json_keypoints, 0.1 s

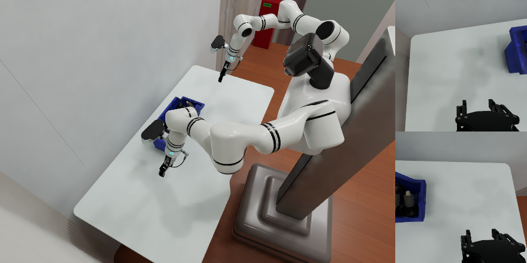R 409 -295 165, 23 -10 -97, -6 -99 9, 51. L 420 334 163, 25 9 -96, -10 -99 -12, 52. Camera 127 691 971, 25 -56 -79, -92 -40 0
{"right": {"points": [381.4, -282.6, 280.9, 411.4, -259.1, 161.7, 407.1, -330.1, 167.9]}, "left": {"points": [390.3, 324.1, 278.7, 416.4, 299.0, 158.8, 423.8, 369.9, 167.0]}}

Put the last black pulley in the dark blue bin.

{"right": {"points": [364.2, -338.3, 279.6, 395.3, -315.5, 160.5, 389.9, -386.2, 166.8]}, "left": {"points": [390.3, 324.0, 278.7, 416.3, 299.2, 158.8, 423.7, 369.7, 167.0]}}
